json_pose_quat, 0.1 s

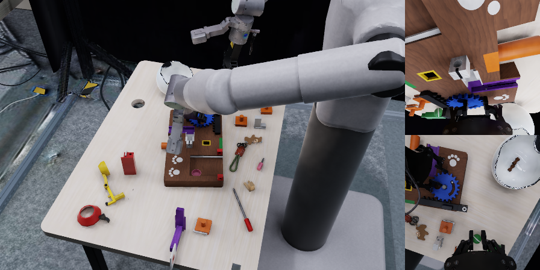R 351 -218 144, 21 6 -98, 42 -91 3, 16. L 427 -78 49, -2 -50 -87, 100 -2 -1, 32. Camera 167 853 984, 17 -67 -72, -97 -24 0
{"right": {"position": [0.351, -0.218, 0.144], "rotation": [0.007, -0.970, -0.215, -0.109], "gripper": 0.016}, "left": {"position": [0.427, -0.078, 0.049], "rotation": [0.177, 0.690, 0.676, -0.188], "gripper": 0.032}}

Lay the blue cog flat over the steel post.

{"right": {"gripper": 0.015}, "left": {"position": [0.427, -0.078, 0.048], "rotation": [0.177, 0.691, 0.676, -0.188], "gripper": 0.027}}
